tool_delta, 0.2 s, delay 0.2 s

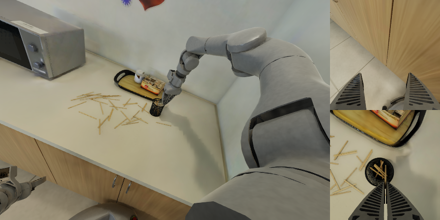R 167 511 691, -4 98 17, 95 -1 31, 3. L -392 817 237, -23 85 48, 89 -1 45, 119. Base. Head -33 45. Camera 640, 21 62 76, 95 -32 0

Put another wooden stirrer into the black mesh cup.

R502501503500500500498 L500500500500500500500 B500500500 E500500
